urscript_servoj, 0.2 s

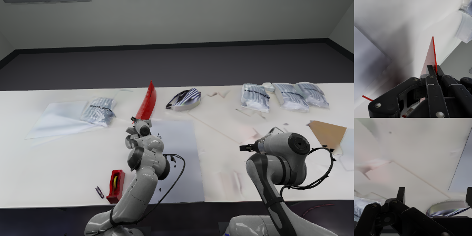R joints -4 -62 -7 -160 -3 126 -9, 351 -362 390, 46 -1 -89, 1 100 0, 89. L joints -35 67 40 -90 -39 193 42, 838 359 92, 75 37 -54, 18 68 72, 7. Camera -47 33 1131, 65 -2 -76, -5 -100 -2
servoj([-0.0692, -1.0777, -0.1247, -2.7908, -0.0536, 2.1951, -0.1510]) # right
rq_move(0) # right
servoj([-0.6051, 1.1765, 0.7025, -1.5761, -0.6827, 3.3612, 0.7269]) # left
rq_move(236) # left

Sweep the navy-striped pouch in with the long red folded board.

servoj([-0.5842, 1.2281, 0.6839, -1.5514, -0.6841, 3.3451, 0.7373]) # left
rq_move(254) # left
